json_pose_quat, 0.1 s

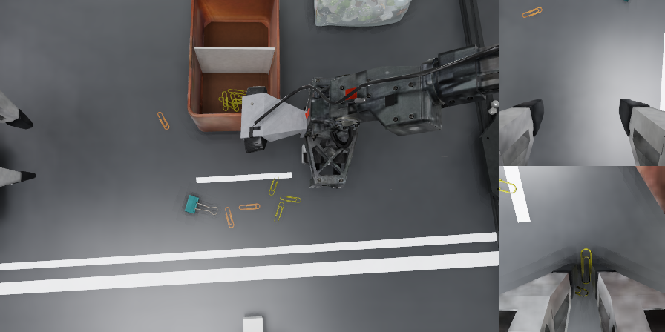R 44 -117 12, 1 0 -100, 100 -8 1, 10. L 18 257 184, 3 -51 -86, -100 -8 1, 56. Camera -130 6 714, 21 -2 -98, -6 -100 1
{"right": {"position": [0.044, -0.117, 0.012], "rotation": [0.003, 0.733, 0.680, 0.003], "gripper": 0.010}, "left": {"position": [0.018, 0.257, 0.184], "rotation": [0.182, 0.710, -0.654, 0.189], "gripper": 0.056}}

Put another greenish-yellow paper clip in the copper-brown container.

{"right": {"position": [0.049, -0.119, 0.009], "rotation": [0.005, 0.736, 0.677, 0.000], "gripper": 0.000}, "left": {"position": [0.019, 0.257, 0.184], "gripper": 0.057}}
